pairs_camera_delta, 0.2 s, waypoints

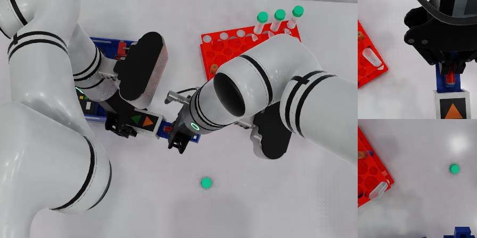R -5 19 753, -26 19 95, -35 90 -27, 9. L -76 1 788, 26 37 89, -36 89 -27, 38. Camera 932, 0 -27 -96

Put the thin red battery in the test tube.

R: position x=+0 y=-2 z=-3 rotation rx=+0.4 ry=-0.5 rz=+0.2 grip=-9 | L: position x=+0 y=+0 z=+0 grip=-38
